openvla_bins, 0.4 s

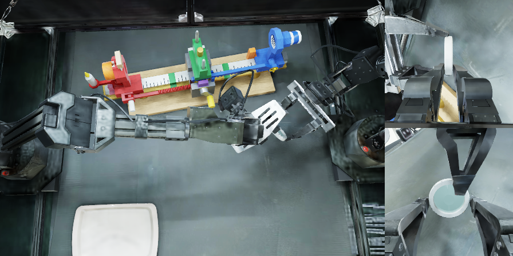R 233 3 820, -75 62 23, -55 -78 31, 56. L 206 -1 811, 54 -6 84, -63 63 45, 9. Camera 885, 0 -27 -96

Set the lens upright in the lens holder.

128 128 128 128 128 128 255 129 128 127 128 129 128 0
